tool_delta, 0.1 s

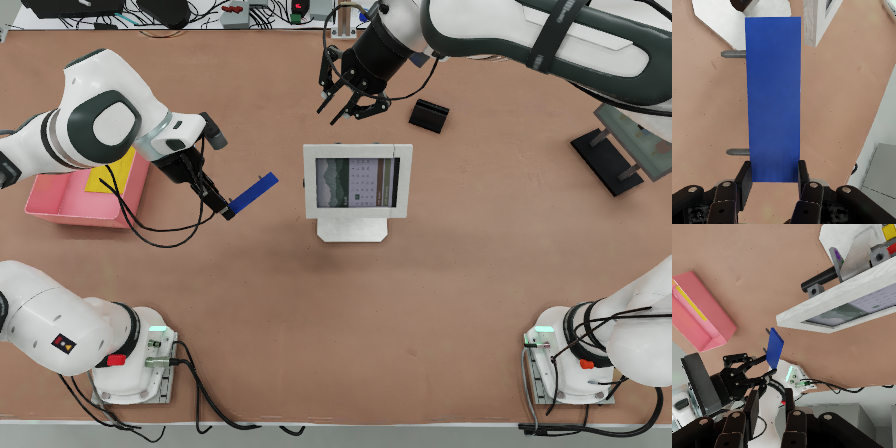R -11 575 423, -58 79 -23, 74 39 -55, 27. L -230 769 325, 42 84 -34, 47 -52 -71, 42. Camera 1036, 0 93 36, 100 0 0

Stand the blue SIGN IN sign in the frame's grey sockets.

R432479498502512491499 L527551451480509490459
